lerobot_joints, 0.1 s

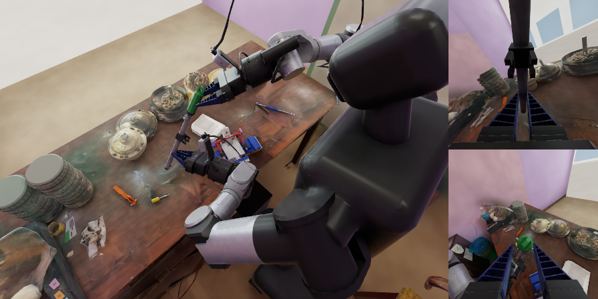R joints -69 -56 48 -118 -59 38 -49, 459 67 381, 51 78 -35, 76 -61 -24, 44. L joints -44 32 -79 -92 -45 97 4, 491 185 171, 95 30 0, 27 -86 -43, 18. Camera 49 386 910, 37 -39 -85, -72 -69 0
{"right_j1.pos": -69.2, "right_j2.pos": -56.1, "right_j3.pos": 48.2, "right_j4.pos": -118.0, "right_j5.pos": -58.5, "right_j6.pos": 38.5, "right_j7.pos": -48.6, "right_grip.pos": 43, "left_j1.pos": -43.8, "left_j2.pos": 32.5, "left_j3.pos": -79.4, "left_j4.pos": -92.5, "left_j5.pos": -45.4, "left_j6.pos": 96.6, "left_j7.pos": 3.8, "left_grip.pos": 17}

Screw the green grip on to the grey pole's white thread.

{"right_j1.pos": -79.5, "right_j2.pos": -56.2, "right_j3.pos": 50.7, "right_j4.pos": -111.3, "right_j5.pos": -73.8, "right_j6.pos": 45.5, "right_j7.pos": -56.1, "right_grip.pos": 43, "left_j1.pos": -43.8, "left_j2.pos": 32.5, "left_j3.pos": -79.4, "left_j4.pos": -92.5, "left_j5.pos": -45.4, "left_j6.pos": 96.6, "left_j7.pos": 3.8, "left_grip.pos": 0}
